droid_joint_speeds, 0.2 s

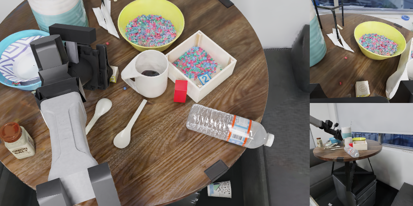R joints 16 143 119 -14 36 13, 626 80 64, 77 -39 -50, -35 -92 17, 42. Camera 147 -11 761, 48 -4 -87, -7 -100 0

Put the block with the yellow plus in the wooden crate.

[-0.05, 0.11, 0.11, -0.01, -0.04, -0.01, 0.42]
